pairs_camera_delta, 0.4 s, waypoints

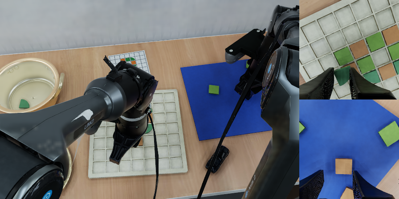R 262 -27 750, -1 53 85, 79 -52 33, 44. L -43 85 658, -7 48 87, 35 -81 48, 24. Camera 655, 0 -52 -86

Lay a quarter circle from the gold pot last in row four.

R: position x=+0 y=+0 z=+0 grip=+1 | L: position x=+15 y=+1 z=+10 rotation rx=+0.9 ry=-2.4 rz=-3.5 grip=-6
